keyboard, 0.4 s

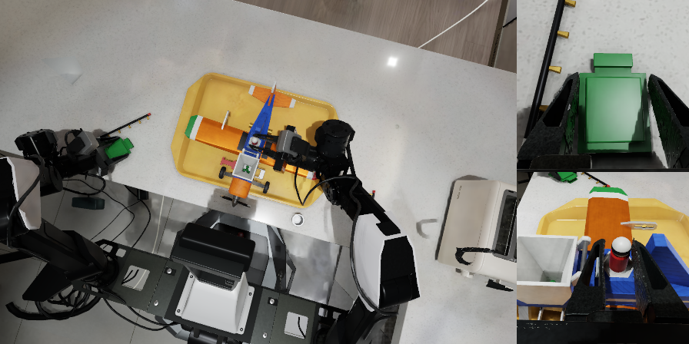R -7 685 130, -92 22 31, 32 0 95, 20. L -379 797 137, 69 59 43, 56 -5 -82, 51. Camera 810, -1 100 9, 100 1 0

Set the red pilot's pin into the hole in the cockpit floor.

R> d11 r5 s3 x1 L> x40
